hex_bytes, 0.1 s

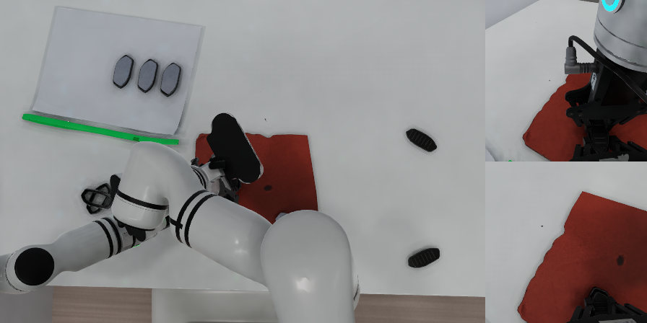R -143 816 35, 10 99 6, 48 1 -87, 21. L -170 821 20, 60 73 33, 48 0 -88, 29. Camera 843, -14 99 9, 99 14 0

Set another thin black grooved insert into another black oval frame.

803804801800800800BCA800800800800800800B31
